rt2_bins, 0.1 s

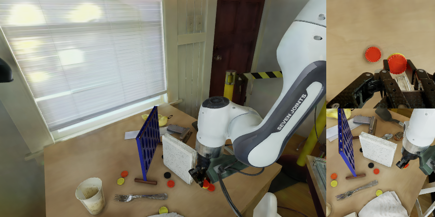R 499 109 64, 4 -2 -100, 64 77 1, 30. Camera 429 522 601, 42 -78 -47, -89 -45 -7

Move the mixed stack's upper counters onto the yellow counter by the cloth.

0 135 135 129 128 128 125 255
